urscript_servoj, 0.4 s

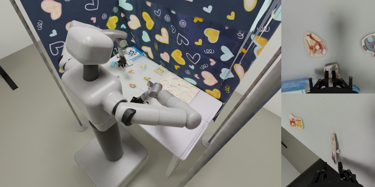R joints 73 45 -106 -110 143 42 -28, 227 -28 52, -29 50 -81, 30 -76 -58, 27. L joints -96 47 127 -78 -18 10 -59, 455 323 29, 1 0 -100, -97 25 -1, 9. Camera -247 -557 1118, 43 42 -80, 70 -72 0
servoj([1.2802, 0.7878, -1.8469, -1.9183, 2.4903, 0.7369, -0.4838]) # right
rq_move(157) # right
servoj([-1.6806, 0.8280, 2.2208, -1.3621, -0.3158, 0.1770, -1.0261]) # left
rq_move(224) # left

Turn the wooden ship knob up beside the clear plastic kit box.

servoj([1.2076, 0.7407, -1.8402, -1.8851, 2.4420, 0.7022, -0.4802]) # right
rq_move(156) # right
servoj([-1.6601, 0.8249, 2.2230, -1.3593, -0.3132, 0.1819, -1.0060]) # left
rq_move(255) # left
